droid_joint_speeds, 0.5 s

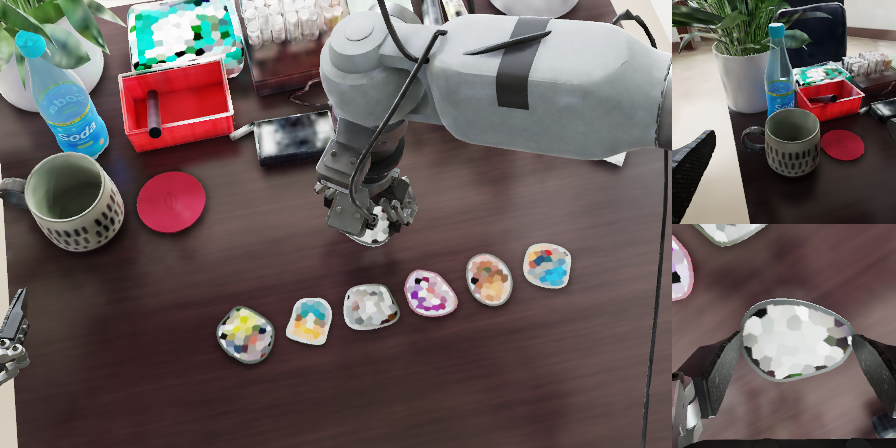R joints 31 67 -81 80 7 1 -71, 500 -59 38, 0 1 -100, 54 84 1, 73. L joints 98 -64 -71 -133 -39 32 27, 419 336 233, 92 -25 -28, -26 -97 2, 100. Camera 107 54 908, 41 -8 -91, -19 -98 0

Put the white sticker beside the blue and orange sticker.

[0.20, -0.69, -0.17, 0.47, -0.07, 0.08, 0.03, 0.34, 0.00, 0.00, 0.00, 0.00, 0.00, 0.00, 0.00, 0.00]
